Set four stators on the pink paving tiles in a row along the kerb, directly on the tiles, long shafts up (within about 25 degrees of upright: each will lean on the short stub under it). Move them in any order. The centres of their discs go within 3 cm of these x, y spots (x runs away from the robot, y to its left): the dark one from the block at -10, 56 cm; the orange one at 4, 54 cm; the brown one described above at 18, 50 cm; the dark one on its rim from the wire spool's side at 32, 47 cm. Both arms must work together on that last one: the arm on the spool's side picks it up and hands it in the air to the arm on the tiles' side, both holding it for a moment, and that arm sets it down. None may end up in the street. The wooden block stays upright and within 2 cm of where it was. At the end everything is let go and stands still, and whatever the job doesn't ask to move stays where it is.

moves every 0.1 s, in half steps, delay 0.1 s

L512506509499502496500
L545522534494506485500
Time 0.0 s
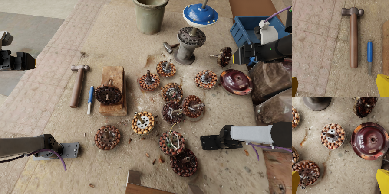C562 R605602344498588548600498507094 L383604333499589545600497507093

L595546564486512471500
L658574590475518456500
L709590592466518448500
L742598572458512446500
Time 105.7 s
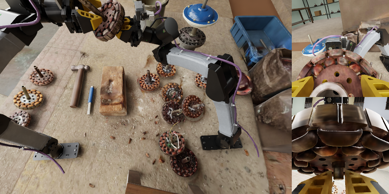C562 R473575354409462481486485598012 L469560352599505514513515402054

L500502497498500501460
L500502497498500501460
L499502498498500501464
L500502500498500501483
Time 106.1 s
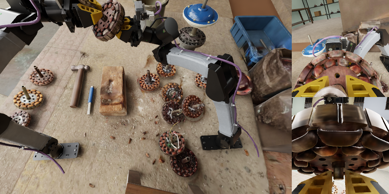C562 R473575354409462481486485598012 L469560351599505514513515402017

L499502498498500501484
L499502498498500501484
hold
hold
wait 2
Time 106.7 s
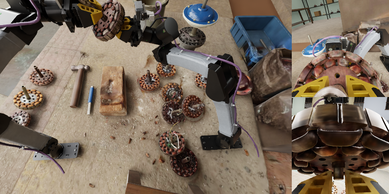C562 R473575354410462481486485598012 L469560351599505513513516402017

R491528504495496494490 L498482494506500498490
R482556509489494486490 L498460487515500494490
R477568509487492482490 L497452485520500493490
R477566509487492482490 L497452485520500493490
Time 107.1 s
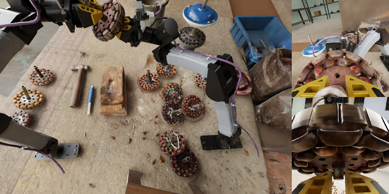C562 R473575354410461481486485598012 L469560351599505514513516402017

R480564510489492481490 L497452485520500493490
R480564510489492481490 L497450485518500491490
R480564510487492480490 L497450485518500491490
R479562508487492480490 L497450485518500491490
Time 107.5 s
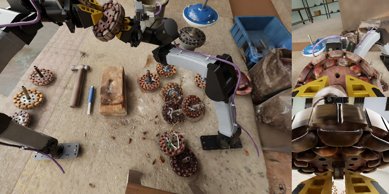C562 R473575354410461481486485598012 L469560351599505514513516402017

R479562508487492480490 L497452485518500491490
R479562508489492481490 L497452485518502491490
R479560508489492481490 L497452485518502491490
R479560508489494481490 L497454485520502493490
R480558507490494483490 L498454487520502493490
R482558509490494483490 L498454487520500493490
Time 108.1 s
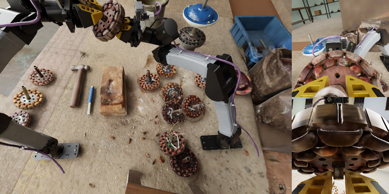C562 R473575354410461481485486598012 L469560352599505514513515402017

R482558509490494483490 L496456488520500493490
R491528504496498491490 L499478496509500496490
R502498499503500500490 L501500504500500500490
R505486496505502504490 L502510506496500501490
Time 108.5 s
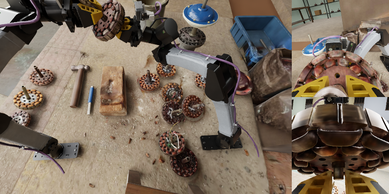C562 R473575354410461481485486598012 L469560352599506514513515402017

R503488498504502502534 L502508506
R503488498504502502534 L502508506
R503490498502502503525 L502508506
R503490500 L504508499
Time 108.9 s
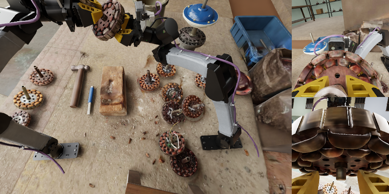C562 R473575354410461480485484598045 L469560353598506516516512402017

R504488499 L503508498
R504490502 L503508498
R515504504 L504508499
R525518507 L503508498
R537536510 L503508498
R546554511 L502504499
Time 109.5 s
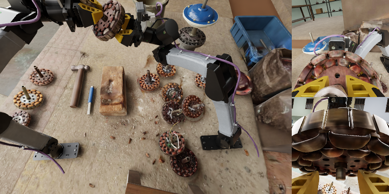C562 R475576355411459481487482597045 L470562353599507515514510402017

R535546507 L491488494507502500490
R520534500492496493500 L483466487510502497490
R507522492491492492500 L470446487518502497490
R501524492490492490500 L463434487522504496490
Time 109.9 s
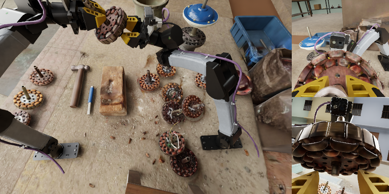C562 R480578357412457482491478597045 L470565354598510514514506401017

R500526493489492488500 L457426489525504497490
R498528494488492487500 L459430488525504497490
R498524494489492488500 L466448491525506497490
R498512491494494492500 L474466492523508498490
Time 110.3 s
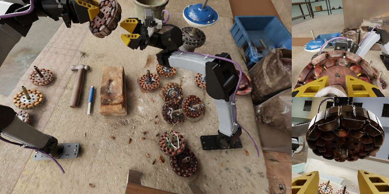C562 R480581357411458482489482598045 L465558355598508516515514402017

R498502491498494494500 L479480495522510499490
R500498493 L480484500522508499490
R502492496 L478480501522506499490
R502490496 L476476501523506501490
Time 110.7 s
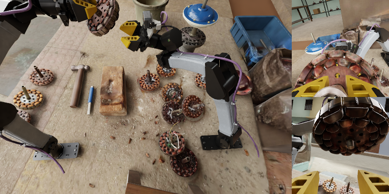C562 R479583356410460481486485598045 L464560358599508513511518402017

R503490498 L476470495524506499490
R502494499 L480468487523506498490
L483468480518506497490
L487468475515508497490
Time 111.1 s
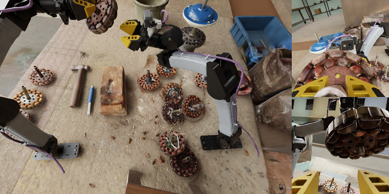C562 R480582356410460480485484598045 L463560360599509514512523403017

L487468475515508497490
L488468477513508498490
L486470478512506496490
L489470481510504497490
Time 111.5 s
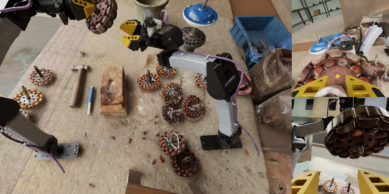C562 R480582356410460480485484598045 L462559359599508512510524404017

L491478484509504498490
L495480486509502498490
L496484488506500498490
L500492493
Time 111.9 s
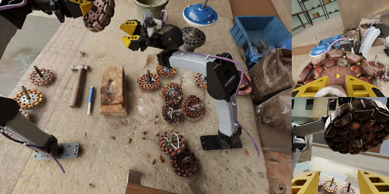C562 R480582356410460480485484598045 L461557357599507510508527404017

L499496496
L499496496
L490506517498492501490
L461538571490478503490
L412588650475456506490
L344654730457430509490
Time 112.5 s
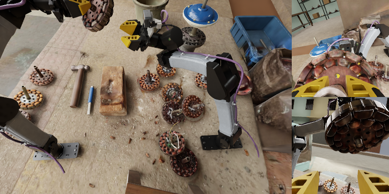C562 R480582356410460480485484598045 L458557360599507514512527404017

L370650711459438508490
L415632665466454508490
L373670678457444509490
L300710680448434504490
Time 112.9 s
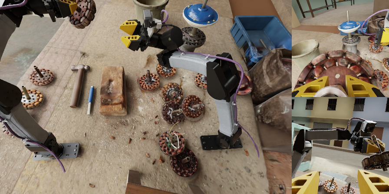C562 R480582356410460480485484598045 L434578390588517545543511411017

L333666631458452501490
L247718639448430501490
L309656594462446503490
L270686573456440498490
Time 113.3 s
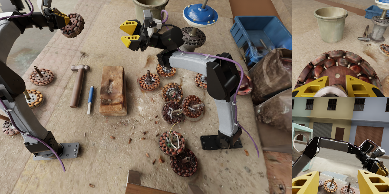C562 R480582356410460480485484598045 L399610409569532565571493429017

L246708543452436493490
L328648523466460488490
L324662501465458486490
L342646485468462484490
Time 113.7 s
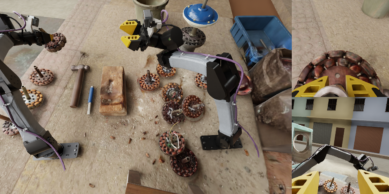C562 R480581356410460480485484598045 L357643412541551575591481463017

L390604482477474482490
L452556493490488483490
L501512502498500484490
L538484511504510482490
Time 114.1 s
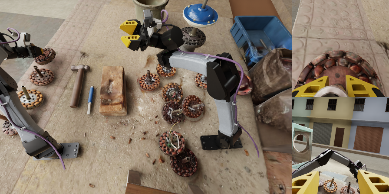C562 R480581356410460480485484598045 L340656408529559575596480480017

L553478515506514481490
L552476516506514481490
L547476513506514481490
L537478510507512482490
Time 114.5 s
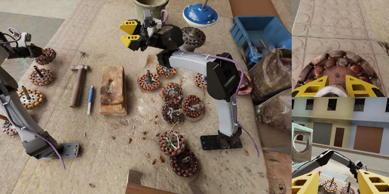C562 R480581356410460480485484598045 L343655409531558575595479478017

L530486503505512484490
L520500497502508486490
L511508494500506490490
L506510495498504494490
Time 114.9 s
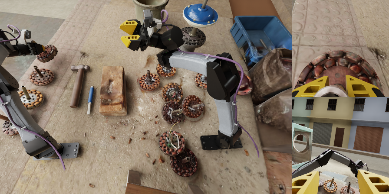C562 R480581356410460480485484598045 L347652410536554576593474474017

L504512495
L499514496
L499512496
L499508496
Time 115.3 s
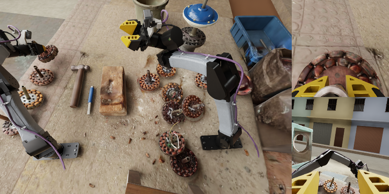C562 R480581356410460480485484598045 L347653410538554575592473473017

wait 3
L500518497
L502540499
L502552499
L502564499
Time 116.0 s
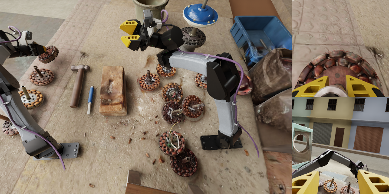C562 R480581356410460480485484598045 L347654410538554575592472473017

L502574496
L501576494494500499490
L501590484486496498490
L502600476480494497490
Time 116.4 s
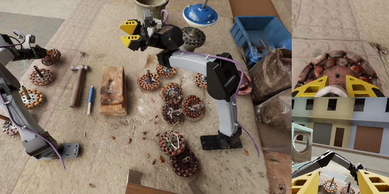C562 R480581356410460480485484598045 L348662410539555574592470473017

L503592473479494498490
L501588474479494498536
L501588474478492497536
L499592471476492498528
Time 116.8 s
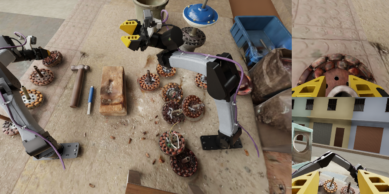C562 R480581356410460480485484598045 L349656413543546578590475465051

L497626455458484496500
L494648448446480495500
L492660446442478496500
L491660444441478494518
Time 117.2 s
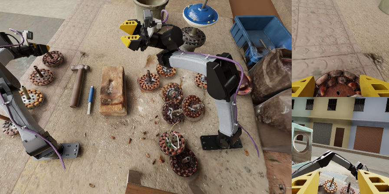C562 R480581356410460480485484598045 L349653414544542579590477462051

L491658444442478496518
L489646448445478496510
L485590459461482501500
L477530472479486505500
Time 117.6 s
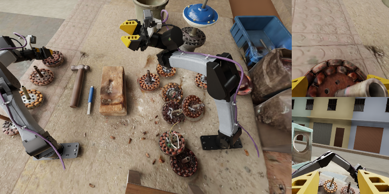C562 R480581356410460480485484598045 L350662410544549575590470467069

L465466459490490507500
L451416444497492510500
L446388430496492508500
L451362430499494508500
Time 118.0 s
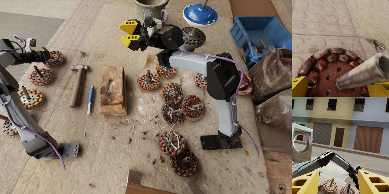C562 R480581356410460480486484598045 L346659405542551575590469470069

L473388450499496508500
L493426470498498507500
L501460482495498506500
L503476488494498505500
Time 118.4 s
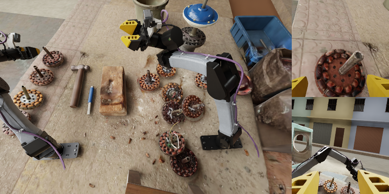C562 R480581356410460480486484598045 L341648400540550577591471471069

L502476489494498505500
L502474489495498506500
L498472491496498505500
L496472495498498507500
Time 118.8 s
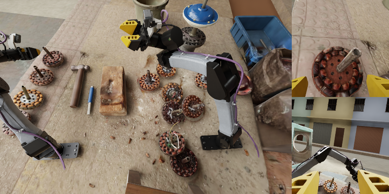C562 R480581356410460480486484598045 L342647398541551575591470471069

L494476499500496507500
L494490499499496506500
L497504500
L497516500
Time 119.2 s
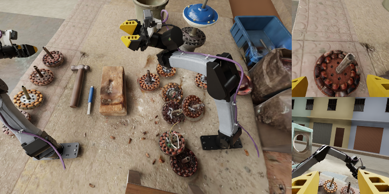C562 R480581356410460480486484598045 L341643399539552577592473471069

L500520500
L502518499
L503516500
L503516500
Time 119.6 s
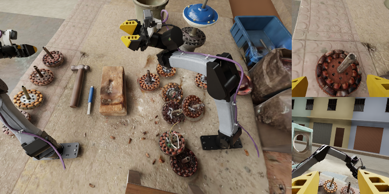C562 R480581356410460480486484598045 L341643398538552576592474472069

L503516500
L503516500
L503514500
L501512502
L501508502
L498508501
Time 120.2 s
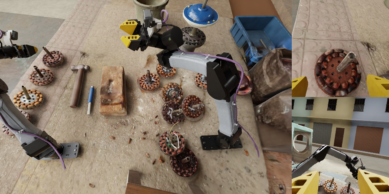C562 R480581356410460480486484598045 L341644398538553576592473472069

L498508501
L498508501
L498508501
L498508501
L498508501
L498508501
L500506500
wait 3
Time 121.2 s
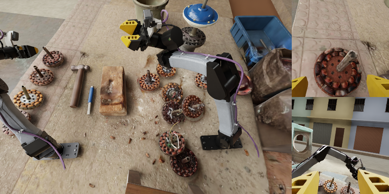C562 R480581356410460480486484598045 L341645398538553576592472473069

hold
hold
hold
hold
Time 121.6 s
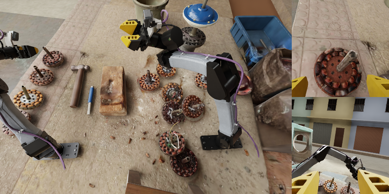C562 R480581356410460480486484598045 L341645398538553576592472473069

done
